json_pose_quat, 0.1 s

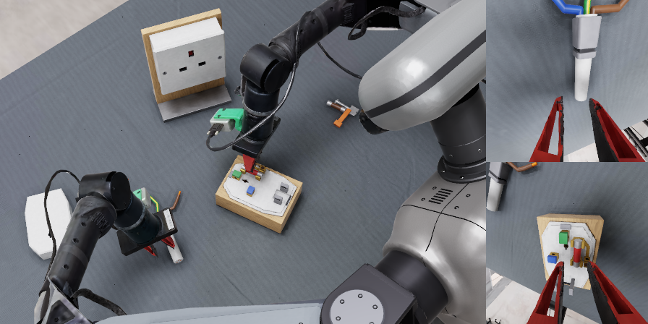R 382 56 102, -10 20 -97, 36 -91 -23, 25. L 384 287 44, -23 -20 -95, -37 -89 28, 29. Camera -28 461 1132, 36 -33 -87, -68 -73 0
{"right": {"position": [0.382, 0.056, 0.102], "rotation": [0.110, -0.976, -0.186, 0.030], "gripper": 0.025}, "left": {"position": [0.384, 0.287, 0.044], "rotation": [0.124, 0.967, -0.201, -0.093], "gripper": 0.029}}

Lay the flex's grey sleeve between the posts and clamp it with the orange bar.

{"right": {"position": [0.386, 0.055, 0.115], "rotation": [0.107, -0.976, -0.187, 0.022], "gripper": 0.026}, "left": {"gripper": 0.030}}
